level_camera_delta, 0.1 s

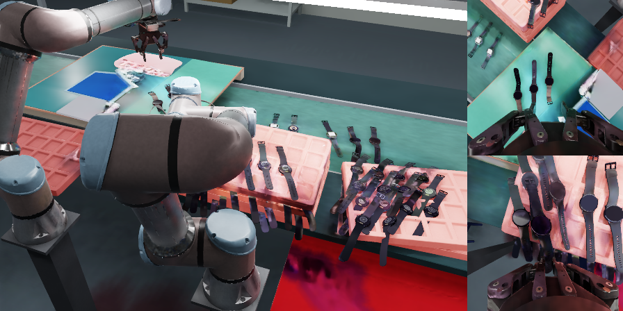R -123 798 931, 0 100 -1, 100 0 -5, 17. L -325 681 1536, 0 100 0, -93 0 -38, 60. Camera 940, 0 61 79, 100 0 0

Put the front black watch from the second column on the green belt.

R500439500500500500483 L500500500500500500501
